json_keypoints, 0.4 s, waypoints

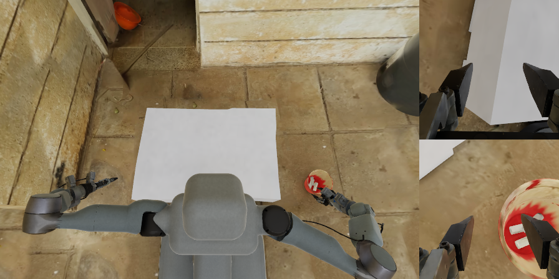R 170 -610 220, 45 28 -85, 73 -66 17, 49. L 221 572 288, 45 -46 -77, 16 -80 57, 50. Camera -15 10 1568, 36 1 -93, 1 -100 0
{"right": {"points": [116.2, -642.6, 321.9, 144.5, -586.8, 213.8, 194.8, -632.3, 225.4]}, "left": {"points": [167.6, 626.6, 380.1, 226.7, 543.4, 307.8, 215.3, 599.8, 267.7]}}

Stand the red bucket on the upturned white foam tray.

{"right": {"points": [109.6, -666.9, 326.0, 137.9, -614.9, 215.9, 190.5, -658.5, 231.1]}, "left": {"points": [167.6, 626.5, 380.1, 226.7, 543.5, 307.8, 215.4, 599.6, 267.8]}}
